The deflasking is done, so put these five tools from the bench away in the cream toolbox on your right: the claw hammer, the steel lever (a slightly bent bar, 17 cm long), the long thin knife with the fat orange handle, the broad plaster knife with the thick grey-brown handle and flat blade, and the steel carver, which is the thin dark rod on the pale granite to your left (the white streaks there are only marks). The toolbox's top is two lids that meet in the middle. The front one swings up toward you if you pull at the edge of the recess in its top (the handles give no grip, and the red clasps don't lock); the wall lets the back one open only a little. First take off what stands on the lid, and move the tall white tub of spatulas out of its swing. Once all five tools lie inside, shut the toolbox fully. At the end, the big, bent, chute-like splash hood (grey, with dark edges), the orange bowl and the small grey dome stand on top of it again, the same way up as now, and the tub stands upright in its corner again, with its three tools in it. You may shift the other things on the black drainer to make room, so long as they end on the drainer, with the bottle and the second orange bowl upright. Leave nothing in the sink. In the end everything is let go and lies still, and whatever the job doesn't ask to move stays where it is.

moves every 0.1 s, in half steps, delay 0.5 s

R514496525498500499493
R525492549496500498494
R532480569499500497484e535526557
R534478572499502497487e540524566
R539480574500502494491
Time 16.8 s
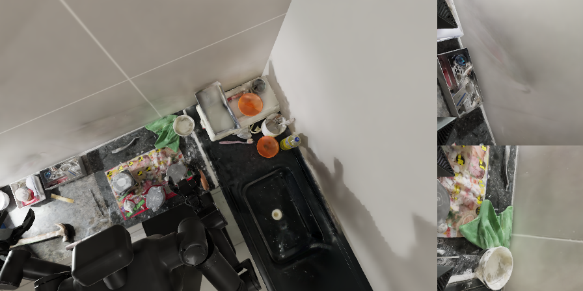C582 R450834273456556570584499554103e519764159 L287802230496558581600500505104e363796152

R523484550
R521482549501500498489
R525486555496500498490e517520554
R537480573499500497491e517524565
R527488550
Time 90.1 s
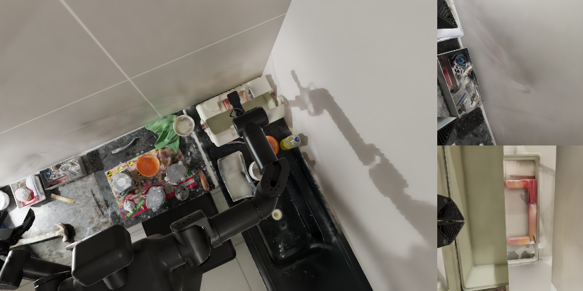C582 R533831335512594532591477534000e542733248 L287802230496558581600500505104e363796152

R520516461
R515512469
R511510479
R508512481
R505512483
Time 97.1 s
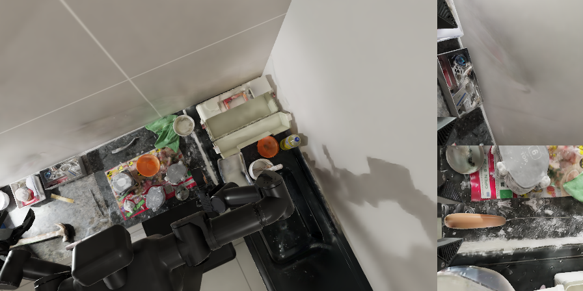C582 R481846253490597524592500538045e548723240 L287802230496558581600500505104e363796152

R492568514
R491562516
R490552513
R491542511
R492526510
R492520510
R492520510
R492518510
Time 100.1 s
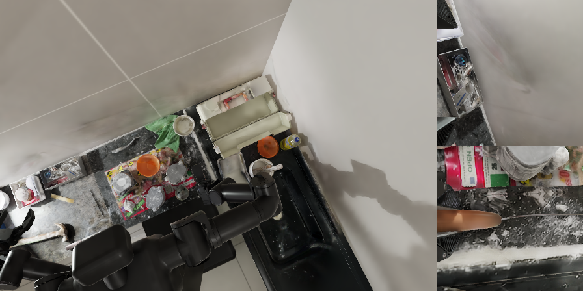C582 R479870258490597524593500538027e545743239 L287802230496558581600500505104e363796152

R531402547506530511490
R534408550504532510490
R535426553504534510490e480402490
R534440559506534511490e481422488
R535462557506534511490
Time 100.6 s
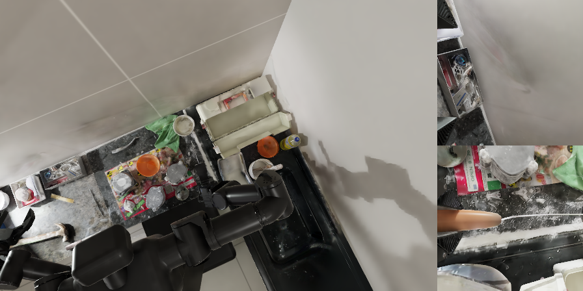C582 R483847260489596526596504527027e547721240 L287802230496558581600500505104e363796152

R534472559508536512490
R536484560507536514490
R537488563506536513490
R539490563506538511490
R534488566508536512490
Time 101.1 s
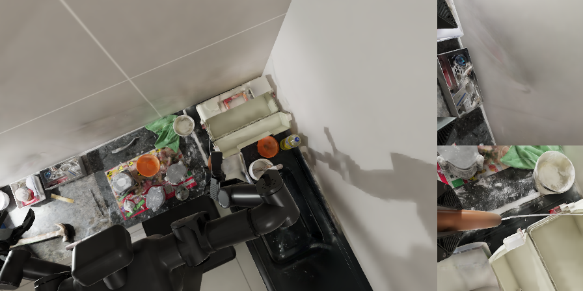C582 R491828273487593534599514498027e544697237 L287802230496558581600500505104e363796152

R534492561507536514490
R535494564507536514490
R535496564506536513490
R535498564507536514490
R531498567507536514490
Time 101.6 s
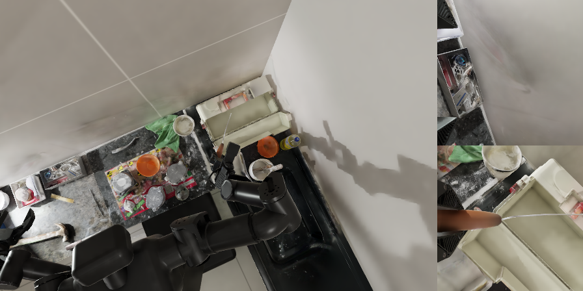C582 R500824288489590542590527467027e545695234 L287802230496558581600500505104e363796152

R533502563506538513490
R532506565507536514490
R531510567509536515490
R531520562506534511490
R526526558506532511490
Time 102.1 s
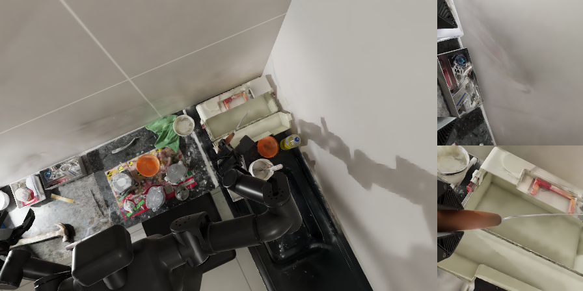C582 R509824303494587549571539441027e548701233 L287802230496558581600500505104e363796152

R511540554505522509490
R499552551502512505490
R494542532501506503490
R493542527
R489554532
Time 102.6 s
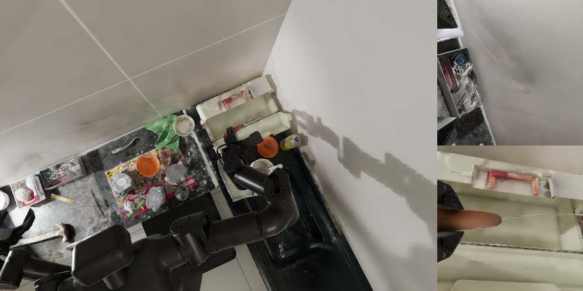C582 R517827318501584555544549425027e549712236 L287802230496558581600500505104e363796152

R485566533
R491546518
R492546519
R491556527
R484568530
